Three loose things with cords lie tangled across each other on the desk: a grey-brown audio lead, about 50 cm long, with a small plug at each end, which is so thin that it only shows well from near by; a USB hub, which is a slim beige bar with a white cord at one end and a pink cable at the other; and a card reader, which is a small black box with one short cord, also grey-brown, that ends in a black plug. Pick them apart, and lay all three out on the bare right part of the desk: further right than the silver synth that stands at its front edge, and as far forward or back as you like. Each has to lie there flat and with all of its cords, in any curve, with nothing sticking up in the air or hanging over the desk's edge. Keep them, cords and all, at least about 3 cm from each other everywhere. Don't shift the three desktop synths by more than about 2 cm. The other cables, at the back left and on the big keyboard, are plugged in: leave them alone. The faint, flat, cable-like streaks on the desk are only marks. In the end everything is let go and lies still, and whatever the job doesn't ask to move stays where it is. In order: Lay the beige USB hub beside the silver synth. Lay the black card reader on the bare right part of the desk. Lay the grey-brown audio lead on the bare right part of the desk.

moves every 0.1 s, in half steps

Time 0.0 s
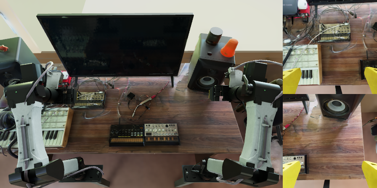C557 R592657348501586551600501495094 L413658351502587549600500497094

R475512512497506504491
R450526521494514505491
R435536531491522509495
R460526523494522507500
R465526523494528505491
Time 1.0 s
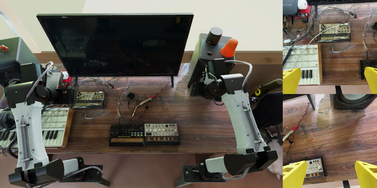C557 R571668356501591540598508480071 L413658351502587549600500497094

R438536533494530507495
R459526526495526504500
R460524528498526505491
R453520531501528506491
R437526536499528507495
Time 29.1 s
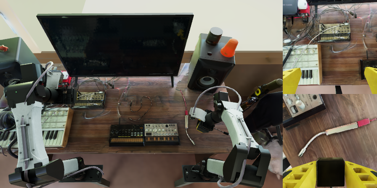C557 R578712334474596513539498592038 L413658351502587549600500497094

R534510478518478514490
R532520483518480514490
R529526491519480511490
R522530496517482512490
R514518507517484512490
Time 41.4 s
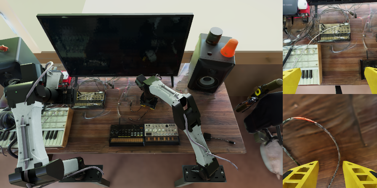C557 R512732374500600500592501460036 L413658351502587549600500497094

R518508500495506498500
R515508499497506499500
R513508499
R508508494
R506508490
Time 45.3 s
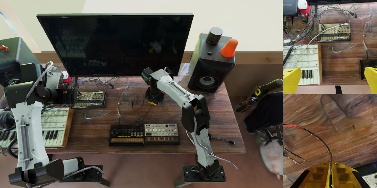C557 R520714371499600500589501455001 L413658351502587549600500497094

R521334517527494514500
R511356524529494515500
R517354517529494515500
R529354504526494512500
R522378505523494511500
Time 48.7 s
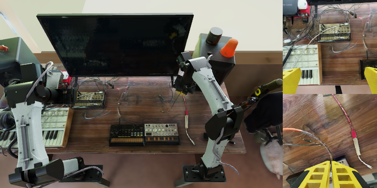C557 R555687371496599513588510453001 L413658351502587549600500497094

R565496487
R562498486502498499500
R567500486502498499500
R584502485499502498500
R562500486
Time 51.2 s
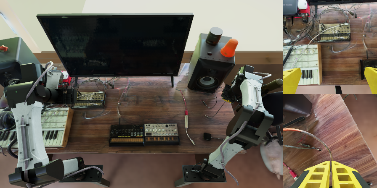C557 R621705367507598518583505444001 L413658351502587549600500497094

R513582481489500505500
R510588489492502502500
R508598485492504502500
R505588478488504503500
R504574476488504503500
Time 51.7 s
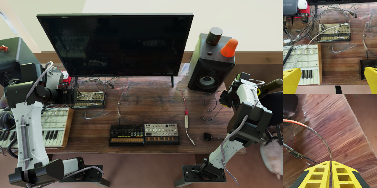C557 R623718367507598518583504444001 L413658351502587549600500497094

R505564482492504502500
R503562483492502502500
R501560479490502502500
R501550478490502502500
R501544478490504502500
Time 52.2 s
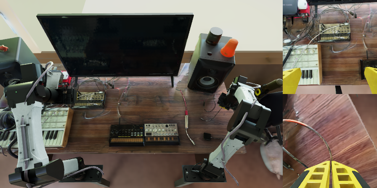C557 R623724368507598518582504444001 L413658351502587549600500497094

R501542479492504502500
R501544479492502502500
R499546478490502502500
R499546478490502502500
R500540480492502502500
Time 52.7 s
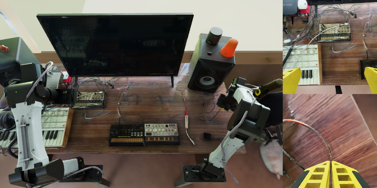C557 R623728368507598518582504443001 L413658351502587549600500497094

R499534478492502502500
R499530478492502502500
R500528480492502502500
R500526480492502502500
R500526480492502502500
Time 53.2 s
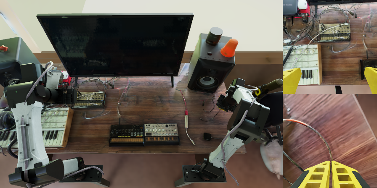C557 R623729367507598517582504443001 L413658351502587549600500497094

R500522482493502503500
R502514490
R500504496
hold
hold
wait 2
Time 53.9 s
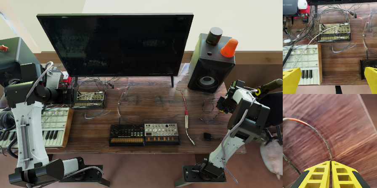C557 R623732365506599514582503442001 L413658351502587549600500497094

R500500500500500500530
R500500500500500500530
R500500500500500500518
hold
hold
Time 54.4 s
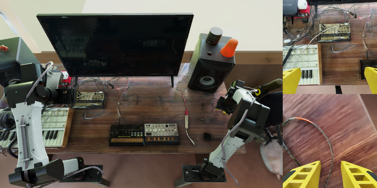C557 R623732365506599514582503442030 L413658351502587549600500497094

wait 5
R498452496511500495506
R497404493519500489506
R493360486519498489526
R496330486517496490523
R496330486514494491534
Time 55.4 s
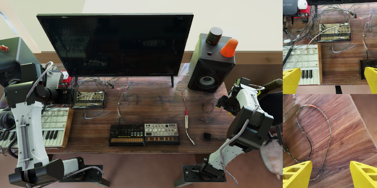C557 R620715359507599515582503443063 L413658351502587549600500497094

R500332491515494491524
R499332487515494491524
R497330484514494491513
R499328489514494491507
R501328493515492491500
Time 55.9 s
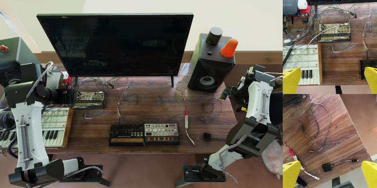C557 R618686353507599514584502446093 L413658351502587549600500497094

R504378505515494491500
R507436510514496491500
R503480507505498497500
R502486504
R502486504
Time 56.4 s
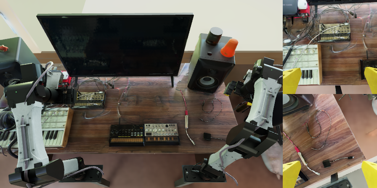C557 R618676353509598518585502448093 L413658351502587549600500497094

R503486505
R503486505
R502490504
R501494502
hold
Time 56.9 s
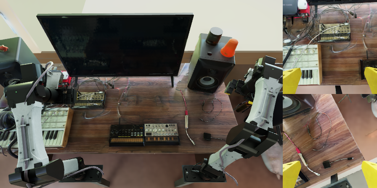C557 R619674354510597520586502448093 L413658351502587549600500497094

hold
hold
hold
hold
hold
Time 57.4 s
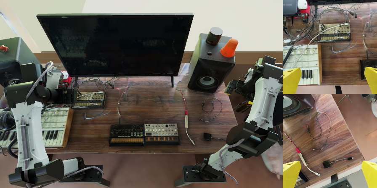C557 R619674353510597520586502448093 L413658351502587549600500497094

hold
hold
hold
hold
hold
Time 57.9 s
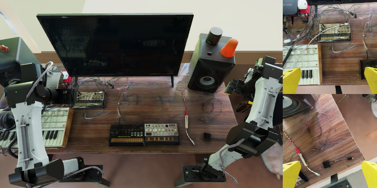C557 R619674353510597520586502448093 L413658351502587549600500497094

hold
hold
hold
hold
hold
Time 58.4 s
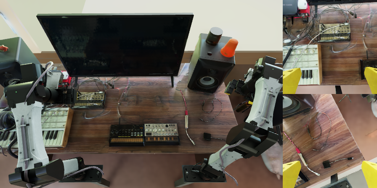C557 R619674353510597520586502448093 L413658351502587549600500497094

done
